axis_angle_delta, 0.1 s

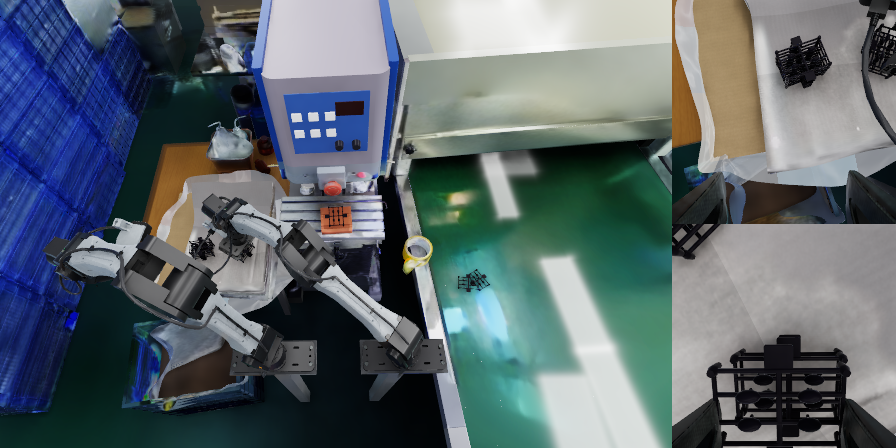R 341 303 117, 12 19 -98, 87 -49 1, 62. L 222 480 284, 53 -10 -84, -17 -99 1, 60. Camera -180 -4 1106, 52 1 -85, -1 -100 -1

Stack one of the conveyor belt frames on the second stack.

right position: 0.1 -0.2 -0.4; rotation: 0.15 0.97 0.18 0.3; gripper: 5.4
left rotation: 0.17 0.96 0.22 0.1; gripper: 6.1
